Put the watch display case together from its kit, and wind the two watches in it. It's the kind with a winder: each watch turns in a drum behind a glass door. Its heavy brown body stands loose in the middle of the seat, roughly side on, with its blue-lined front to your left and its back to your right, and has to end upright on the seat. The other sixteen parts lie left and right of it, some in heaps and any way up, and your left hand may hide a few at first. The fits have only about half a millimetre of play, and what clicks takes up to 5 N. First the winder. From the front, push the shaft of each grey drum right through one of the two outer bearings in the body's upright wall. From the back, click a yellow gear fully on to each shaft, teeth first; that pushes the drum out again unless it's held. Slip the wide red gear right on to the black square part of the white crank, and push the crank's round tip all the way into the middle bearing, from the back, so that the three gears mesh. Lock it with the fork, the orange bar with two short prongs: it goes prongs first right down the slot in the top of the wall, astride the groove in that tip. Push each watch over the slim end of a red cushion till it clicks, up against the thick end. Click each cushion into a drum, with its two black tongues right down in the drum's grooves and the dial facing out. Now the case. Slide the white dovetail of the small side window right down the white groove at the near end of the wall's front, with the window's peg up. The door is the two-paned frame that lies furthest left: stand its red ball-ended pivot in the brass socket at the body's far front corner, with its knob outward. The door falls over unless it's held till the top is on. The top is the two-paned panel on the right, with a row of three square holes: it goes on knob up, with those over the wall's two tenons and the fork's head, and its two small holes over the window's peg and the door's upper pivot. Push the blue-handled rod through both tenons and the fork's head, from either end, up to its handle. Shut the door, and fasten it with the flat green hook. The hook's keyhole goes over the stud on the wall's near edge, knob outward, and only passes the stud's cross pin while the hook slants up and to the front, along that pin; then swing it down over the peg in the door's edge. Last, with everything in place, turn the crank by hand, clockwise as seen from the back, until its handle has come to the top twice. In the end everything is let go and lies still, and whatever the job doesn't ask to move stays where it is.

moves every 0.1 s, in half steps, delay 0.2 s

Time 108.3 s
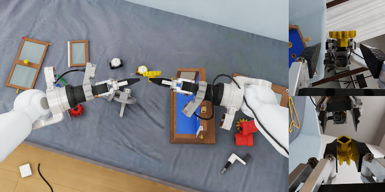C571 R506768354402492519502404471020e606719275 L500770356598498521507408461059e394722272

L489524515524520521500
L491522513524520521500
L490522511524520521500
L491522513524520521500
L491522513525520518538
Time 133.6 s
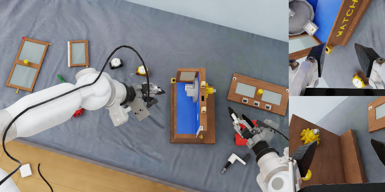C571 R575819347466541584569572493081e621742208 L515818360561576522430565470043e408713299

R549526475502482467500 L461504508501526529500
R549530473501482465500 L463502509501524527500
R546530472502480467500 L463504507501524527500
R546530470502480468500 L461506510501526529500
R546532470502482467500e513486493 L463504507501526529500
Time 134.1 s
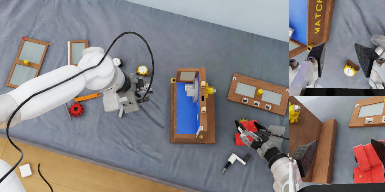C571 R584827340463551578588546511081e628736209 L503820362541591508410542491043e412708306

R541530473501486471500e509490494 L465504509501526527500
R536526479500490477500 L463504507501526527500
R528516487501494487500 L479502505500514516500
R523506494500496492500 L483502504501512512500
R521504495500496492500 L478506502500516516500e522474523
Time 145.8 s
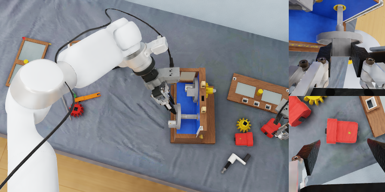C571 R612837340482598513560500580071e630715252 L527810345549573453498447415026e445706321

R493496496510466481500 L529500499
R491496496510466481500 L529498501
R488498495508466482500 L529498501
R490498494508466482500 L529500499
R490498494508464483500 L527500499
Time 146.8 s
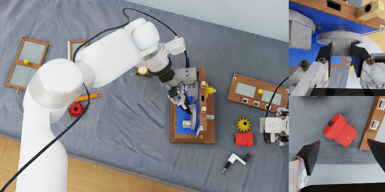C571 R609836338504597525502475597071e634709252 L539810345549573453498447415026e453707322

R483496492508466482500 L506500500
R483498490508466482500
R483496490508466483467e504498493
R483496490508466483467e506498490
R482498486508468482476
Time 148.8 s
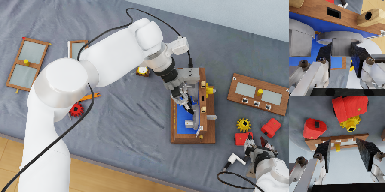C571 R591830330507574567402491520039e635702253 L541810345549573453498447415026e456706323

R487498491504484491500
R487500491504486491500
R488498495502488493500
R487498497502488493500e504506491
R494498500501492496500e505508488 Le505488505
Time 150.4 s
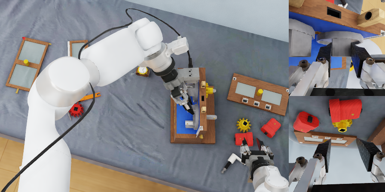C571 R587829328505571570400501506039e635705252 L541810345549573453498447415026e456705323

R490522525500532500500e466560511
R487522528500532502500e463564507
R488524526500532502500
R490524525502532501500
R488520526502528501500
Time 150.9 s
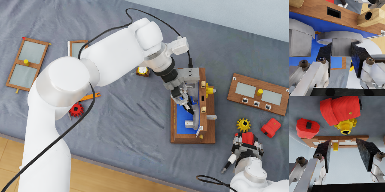C571 R586834334523571567405500532039e628716255 L541810345549573453498447415026e456705323

R491518521500524500500e463550499
R500518523500516500500e472546488
R505526521500512502500
R512528522500506500500
R512526524
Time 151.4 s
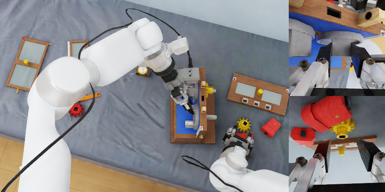C571 R585840340536570561414499551039e618727257 L541810345549573453498447415026e456705323

R513522519e487522491
R512518515e488522486
R506512507500502500461
R501504504500502500461
R499500502500500500473
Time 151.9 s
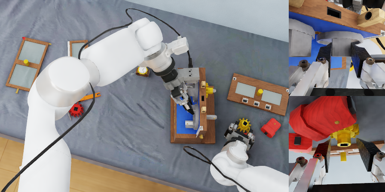C571 R588845344536570561414500552027e616731256 L541810345549573453498447415026e456705323

R499500502500500500481
R500500502500500500481
R500500502500500500481
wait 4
R500486500
R500474500
R502456501
R502446501
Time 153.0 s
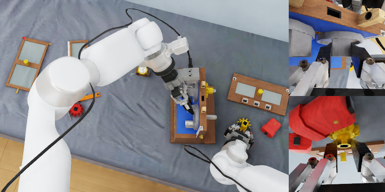C571 R587843344536571561414499552020e616730256 L541810345549573453498447415026e456705323

R501446504e523486486
R501452504e521492484
R501474498
R501492498
hold
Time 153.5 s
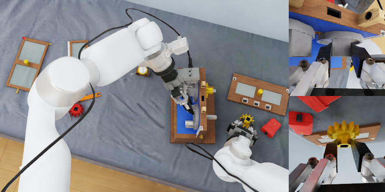C571 R587832344536571561414499552020e621727254 L541810345549573453498447415026e456705323

R502496501
R502496501
R502496501
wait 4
R498500500501500506490
R498498499502500514490
R497498497500502525490
R497496495500502531490
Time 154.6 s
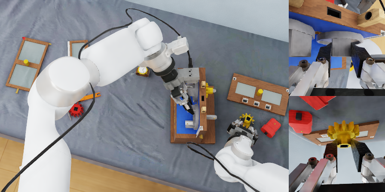C571 R587832344534571561414497551020e622726253 L541810345549573453498447415026e456705323

R495494497501500535490
R497494495501500537490
R499494494502502539490
R499494494500502539490
R499494496499502537490
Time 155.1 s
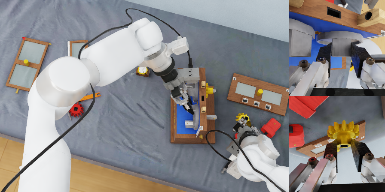C571 R585830344511578562419471551020e630723244 L541810345549573453498447415026e456705323

R501492498501502537490
R501494496501502537490e515500455
R502496493499502537490e512502458
R499494494500504539490
R499490496499504537490
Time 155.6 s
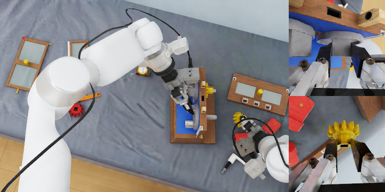C571 R582828344483577562434445551020e636720234 L541810345549573453498447415026e456705323

R497490495499502537490
R495488495501502537490
R497488495501502537490
R492488494500502539490
R493488496499504537490
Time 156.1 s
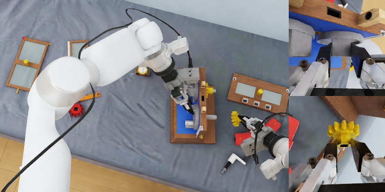C571 R578823343456564562461424551020e637721228 L541810345549573453498447415026e456705323

R488488495499502537490
R482486494499502537490
R486486495501502535490
R486488495502502531490
R491492496500502525490
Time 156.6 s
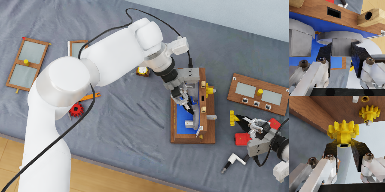C571 R574818342439548563486415551020e635724227 L541810345549573453498447415026e456705323

R485496498499502519490
R482498501499502513490
R484498500500500506490
R485500500
R484500500
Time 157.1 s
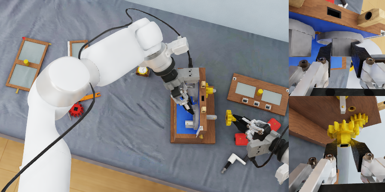C571 R571816341432537563501414551020e633727228 L541810345549573453498447415026e456705323

R479500499
R477500498
R479502499
R485502498e501496510
R491502498e502494510
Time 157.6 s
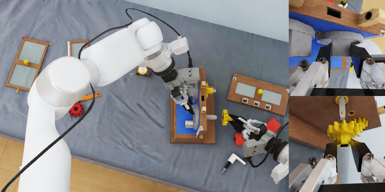C571 R568815341432537564501414551020e633727228 L541810345549573453498447415026e456705323

R495500497
hold
hold
hold
hold
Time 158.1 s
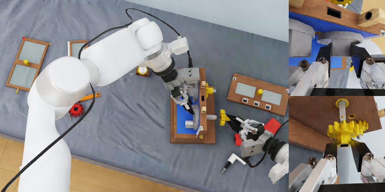C571 R567815341432537563502414551020e633727229 L541810345549573453498447415026e456705323

hold
R494500501499500502507
R488500503
R486502502
R489502499
R489502499
R489502499
R489502499
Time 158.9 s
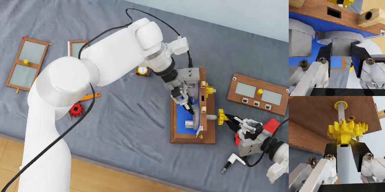C571 R565815342432536564503414552020e633727230 L541810345549573453498447415026e456705323

R491502496e502494510
R491502496e502492510
R491500498
R492500502
R492500500
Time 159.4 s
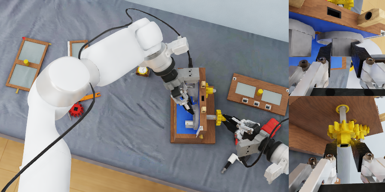C571 R563816341432536563503415552020e633726231 L541810345549573453498447415026e456705323

R487500499
R484500500
R487500499
R487500499
R489500499
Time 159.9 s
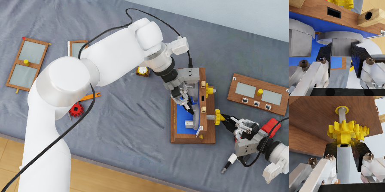C571 R563815342432537564502415552020e633726231 L541810345549573453498447415026e456705323

R489500499
R489500499
R489500499
R492500500
R496500499
hold
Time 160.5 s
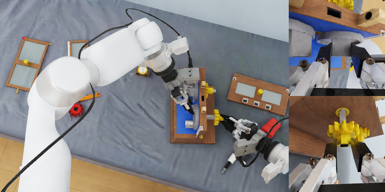C571 R561816342432536563502415552020e632727231 L541810345549573453498447415026e456705323

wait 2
R494500500500502498500
R485500500
R479498499500502498500
R480500501
R488500501
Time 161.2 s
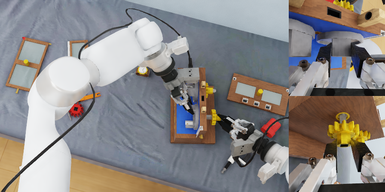C571 R559816342433537564502415552020e632727231 L541810345549573453498447415026e456705323

R488500501
R485500500
R487500499
R490500501
R487500499
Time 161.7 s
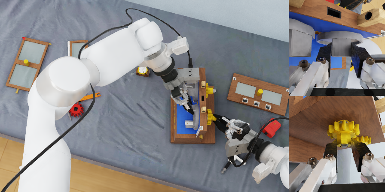C571 R556815342433537564502415552020e632727231 L541810345549573453498447415026e456705323

R485500500
R485500500
R490500501
R494500500
R494500500
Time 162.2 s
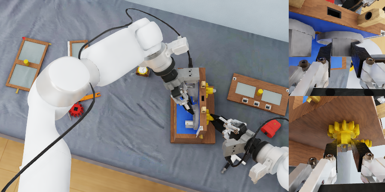C571 R554816342433538564502415552020e632728231 L541810345549573453498447415026e456705323

R494500500
R494500500
R494500500
R494500500
R494500500
R494500500
R494500500
R494500500
R494500500
R494500500
R498500500500500500514 L500500500500498500514
R502500500500500500510 L500500500500498500510
R506500500500500500507 L500500500500500500508
R508502500 L496498499
R522496488 L486486510
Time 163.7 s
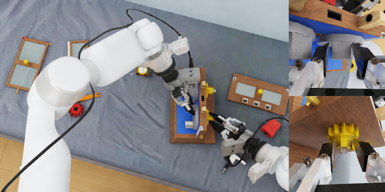C571 R553815342433537564502415552029e632727231 L542810345550573453498447415035e456704323

R535488475 L478472518
R545494466497500497500 L467470525502502501500
R546502463494498493500 L462476522502504501500
R542522463489492488500 L450496515507512502500
R539534465486488487500 L439512511513516503500
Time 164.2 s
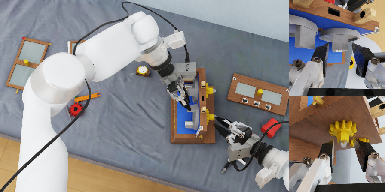C571 R558814337432538563502415553029e634725228 L537806348549574453497448415035e454701324

R535532475485486483508 L430520508516520504532
R534530481484486479508 L427522504516522504532
R527518491487490483506 L443518502512518505523
R522514490487490483500 L441518503514518505506
R521518486484488479500 L435520504516522504500
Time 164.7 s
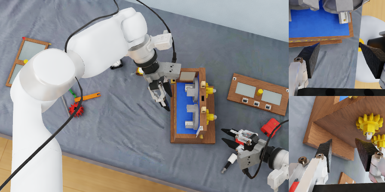C571 R564821329432555548483424563037e637720229 L521810350538581455483458411066e448697324

R520514491487490483500 L435520504513520503500
R519510495487490483500 L437520504513520503500
R516516490484488479500 L431522503516520504500
R514510497489490480500 L437518504514518505500
R512508497489490482500 L436518502511520503500
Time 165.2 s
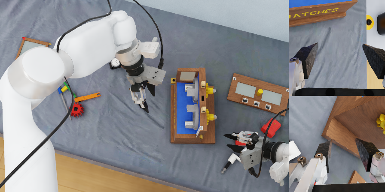C571 R567825325437570534466437570037e638717233 L507815351529587460468469410066e444694324

R514512490486488479500 L433520503514522505500
R513510495487490481500 L437520504514518505500e465496490
R512508497487490483500 L438518501513518503500e462496489
R515512494486490479500 L438520501515520500500
R516510498489492480500 L437520497511520503500
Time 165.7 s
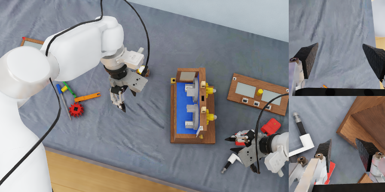C571 R569828322448583518450453572037e637715240 L491820353518593468453479414066e437691323

R512508499489492480500 L438518499512520505500
R515510494486490477500 L433522503516522504500
R514508497489492480500 L436520502513518503500
R513508501489492480500 L435520498511518503500
R517512496486492477500 L433520503516522504500
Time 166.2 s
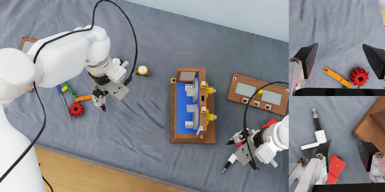C571 R571831320463593504436472572037e633714248 L475825355511597478438489422066e429689321

R512508499488492478500 L438518499514518505500e463498483
R512508499488492478500 L437518497511518503500e460502481
R514510497488492478500 L442520498513518501500
R512508499489494482500 L443520496511516503500
R511504501495496489500 L467512492505508503500
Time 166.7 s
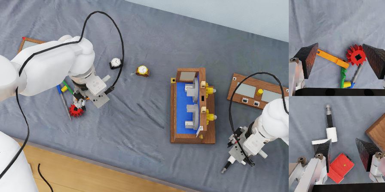C571 R573834317483598489427495568037e627714258 L459830357504599491424497435066e421688318

R511504503496498491500 L476508496504508501500
R514506498495498489500 L473508501506510500500
R510504499495498489500 L467510498505508503500
R512504499496498491500 L475508498502506501500
R511502503496498493500 L481506499502506501500
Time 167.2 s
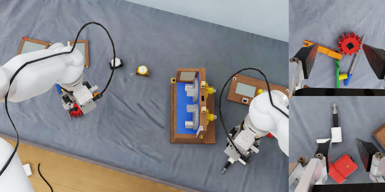C571 R574835316492598483424505565037e622714264 L451833357502600496419499442066e417687316

R511502501496498493500 L481506499
R511502501499498494500 L481506497502504501500
R511504501499500494500 L481506497504504501500
R513504501498500492500 L480506495502504501500
R511502501 L486504495
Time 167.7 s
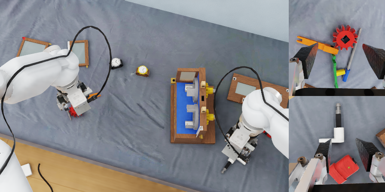C571 R574835316496598481423509563037e620715266 L448834357501600499416500445066e416687315

R509500502 L493502498
R511500503 L496502499
R511500503 L496502499
R511500503 L495502497
R509500502 L497502497
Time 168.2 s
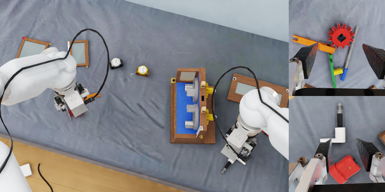C571 R574836316498598480423511563037e619715267 L446835357501600500415500447066e415687315

R506500500 L497502497
R504500499
hold
hold
hold
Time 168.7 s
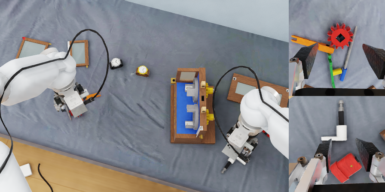C571 R576836316499598480423512563037e619715267 L445835357501600499416500447066e415687315

hold
R501516496502498501500 L500514500
R500532492 L500528498
R498542484503500503500 L500536498502502500500
R496542484 L502536500
R497536486 L500530502
R498532490 L503524503
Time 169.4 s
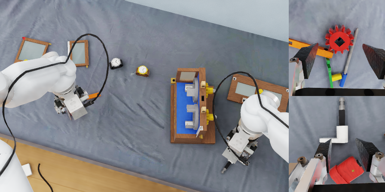C571 R576841315498598483423510563037e619717266 L445840356501600500415501447066e417690315

R493526496 L505520503
R495522495 L505518503
R495514495500498500463 L503510503500500500460
R495506495500498500463 L503502503500500500460
R493502498500500502474 L505498503500500500460
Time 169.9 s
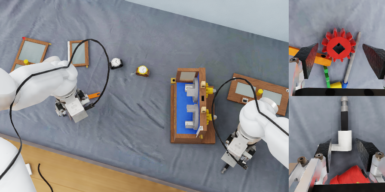C571 R576847314498598483423510563031e617720265 L445846356501600500415501447061e420694316

R492502500500500502480 L505498503500500500460
R494502500500500502480 L505498503500500500460
R496502499500500502480 L505498503500500500460
R496502499 L505498503
R496502499 L503498503
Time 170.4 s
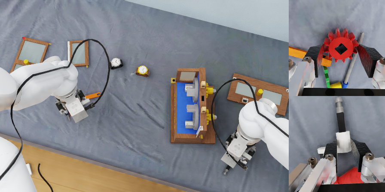C571 R576848314498599483423509563020e617720265 L445846356500600500415500447049e420695316

R496502499
R496502499
R496488499 L500486502
R496476499 L500474502
R499456502 L498458500
R501444506 L498450499
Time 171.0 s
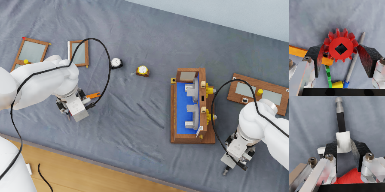C571 R576847313498598483423509563020e618719265 L446844356500600500415500447049e419693316

R500446508 L498452499e465472484
R500454506 L500458498e469478483
R501472506 L500478498
R501488506 L500492500
R501496504
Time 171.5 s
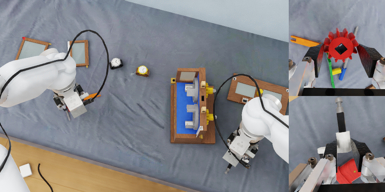C571 R575836313497598483423509563020e622715264 L445834357500600500415500447049e414687313

R500496502
R500496502
R500496502
R501496504
hold
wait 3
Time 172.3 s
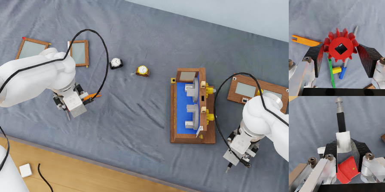C571 R575835314497599483423509563020e623714264 L445834356500600500415500447049e412686313

R493482506500502502490 L508492500504500493490
R484466510501504506490 L516482500507502488490
R476446520504506509490 L524472498510504483490
R475438523504506509490 L533466502514506480490
R478448520504504507490 L525472500511504485490
R476446520506506507490 L524472498511502485490
R474440519504506509490 L531468500514504480490
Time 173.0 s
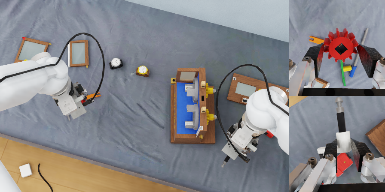C571 R571825317491598485425503566020e625710263 L450828357513599508414515451049e406683308

R471434524505506511490 L532466498513504478490
R471434526507508511490 L531466498513504478490
R471434524507508511490 L533464500514506480490
R471434524504506509490 L531464500514506480490
R470436526505506511490 L533464500513506478490
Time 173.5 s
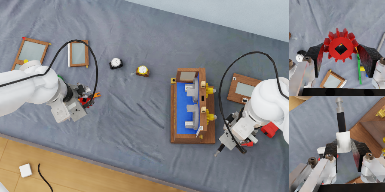C571 R564810322482598490430494571020e629706262 L458821357530594519417535457049e397680301

R464438530507508513490 L531466498514504480490
R466440529507510513490 L531466498514504480490
R460442531508510515490 L532466498512506481490
R457444534508510515490e503482503 L528468497512506481490
R455448534508510515490e501486506 L531468498514504480490e481510474
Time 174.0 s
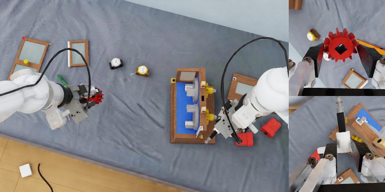C571 R555793329470595497437483576020e630702261 L467811358549582529424556469049e391680293

R456452536508510516490 L528470497514504480490e483512473
R448456538509512518490 L530468496513504478490
R448458538509512518490 L528470497512504481490
R443466535507512519490 L528470497512506481490
R440474538507514521490 L531466498513506478490
